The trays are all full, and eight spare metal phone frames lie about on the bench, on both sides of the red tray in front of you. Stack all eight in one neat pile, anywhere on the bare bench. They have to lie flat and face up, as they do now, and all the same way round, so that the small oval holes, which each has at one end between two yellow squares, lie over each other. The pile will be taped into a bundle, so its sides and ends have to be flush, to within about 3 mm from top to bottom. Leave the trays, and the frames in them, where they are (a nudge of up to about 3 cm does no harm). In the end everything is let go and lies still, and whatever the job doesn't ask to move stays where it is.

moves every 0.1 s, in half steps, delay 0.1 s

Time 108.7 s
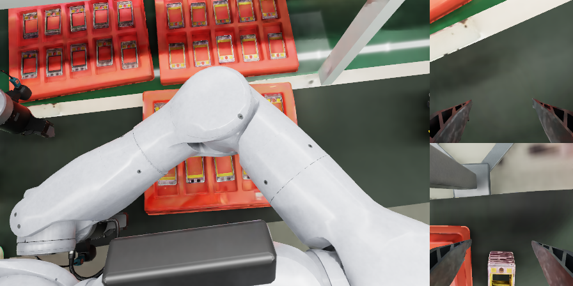C575 R438681251500600499400500493065e503598288 L389682306500600500597500474065e396555260

hold
hold
hold
hold
hold
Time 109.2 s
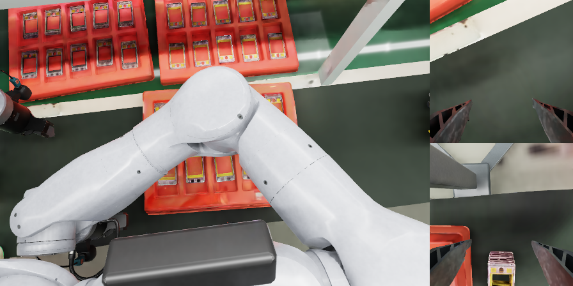C575 R438681251500600500400500493065e503598288 L389682306500600500597500474065e396555260

hold
hold
hold
hold
hold
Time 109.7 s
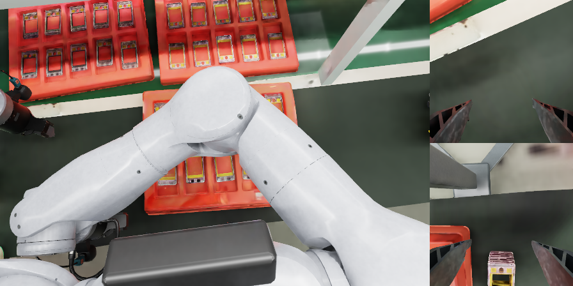C575 R438681251500600500400500493065e503598288 L389682306500600500597500474065e396555260

done
